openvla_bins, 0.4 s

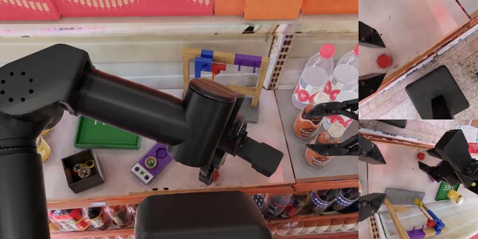R 277 24 749, -60 9 79, -2 -100 10, 55. L 82 120 856, 4 48 87, -52 76 -39, 47. Camera 852, -4 -49 -87

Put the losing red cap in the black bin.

128 128 128 128 128 128 137 129 135 139 127 128 128 106
